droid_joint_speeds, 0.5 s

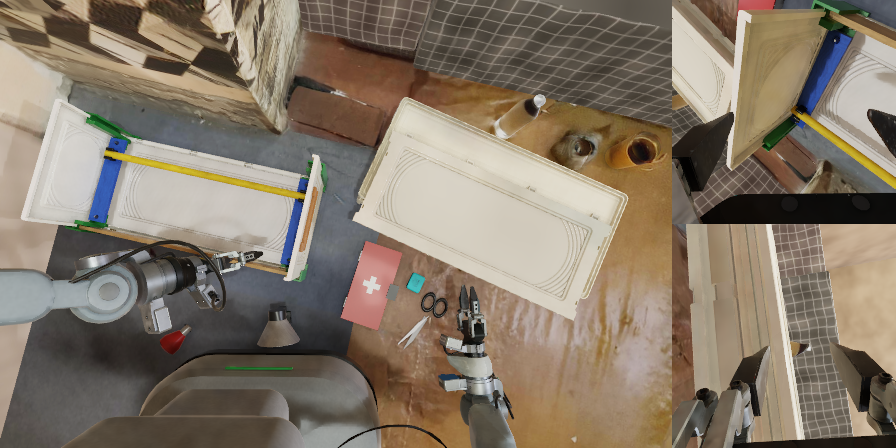R joints -86 44 -16 43 -33 17 87, 219 -515 178, 100 7 2, -1 -10 100, 50. L joints -38 -47 114 -127 22 13 13, 305 12 311, 19 -56 -81, -12 80 -59, 101. Camera 303 -199 1137, 9 2 -100, 0 -100 -2

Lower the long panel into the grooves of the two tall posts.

[0.08, 0.10, 0.13, -0.27, -0.23, 0.06, -0.01, 0.51, 0.00, 0.00, 0.00, 0.00, 0.00, 0.00, 0.00, 0.00]
